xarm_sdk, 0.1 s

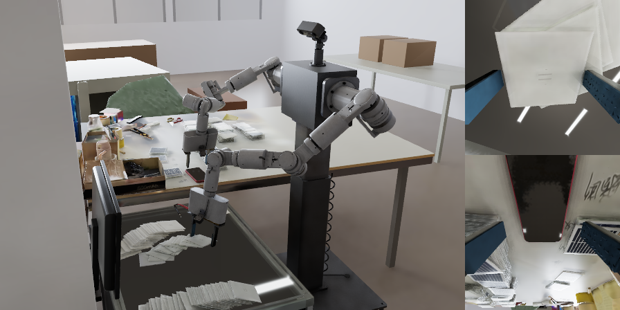R 445 -306 132, 4 -31 -95, 99 11 0, 89. L 569 197 23, 17 2 -99, 56 -82 8, 94. Camera 985 1678 921, -32 -88 -34, -94 34 0
right.set_servo_cartesian([445.5, -305.9, 131.8, 179.8, 18.4, 96.0])
right.set_gripper_position(802)
left.set_servo_cartesian([568.7, 196.6, 23.3, 175.2, -8.5, 35.1])
left.set_gripper_position(850)

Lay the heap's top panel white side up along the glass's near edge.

right.set_servo_cartesian([445.5, -305.9, 131.9, 179.7, 18.3, 95.8])
left.set_servo_cartesian([569.9, 195.0, 22.4, 174.8, -8.2, 35.6])
left.set_gripper_position(844)
